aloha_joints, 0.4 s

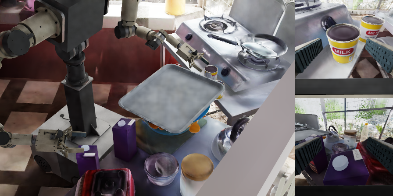R joints 126 -24 40 71 13 39 -129, 572 -553 243, 82 56 -9, 56 -83 1, 76. L joints -96 -95 114 -104 37 41 -32, 648 382 75, 91 -1 -42, -2 -100 -1, 76. Base. Camera 1340 -1305 1326, -42 65 -63, 84 54 0
[-1.675, -1.666, 1.983, -1.814, 0.642, 0.717, -0.554, 1.00, 2.206, -0.424, 0.698, 1.245, 0.230, 0.684, -2.253, 1.00, 0.000, 0.000, 0.000]

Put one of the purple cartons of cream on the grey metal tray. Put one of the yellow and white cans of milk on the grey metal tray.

[-1.739, -1.674, 1.956, -1.709, 0.635, 0.672, -0.573, 1.00, 2.248, -0.484, 0.662, 1.187, 0.215, 0.685, -2.264, 1.00, 0.000, 0.000, 0.000]
